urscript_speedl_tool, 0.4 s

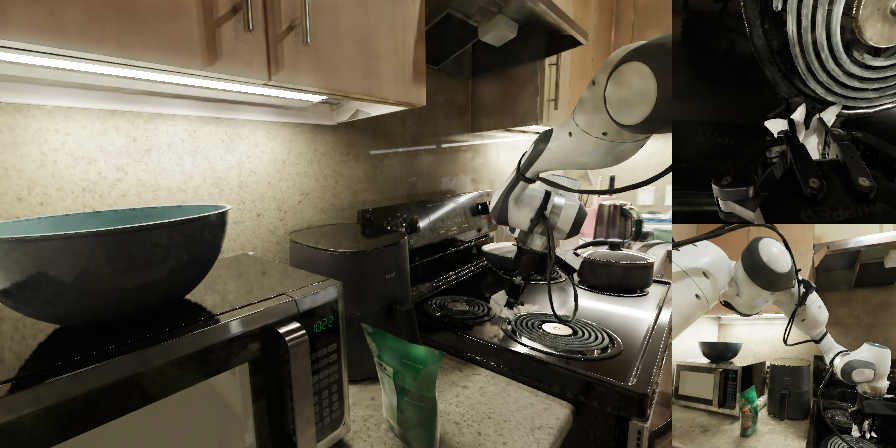R 450 368 858, -21 96 19, -65 1 -76, 29. Camera 395, -1 15 99, 100 5 0

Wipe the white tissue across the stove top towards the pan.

speedl(in_tool([0.031, -0.124, 0.004, 0.11, 0.02, 0.32]), a=5)
rq_move(255)
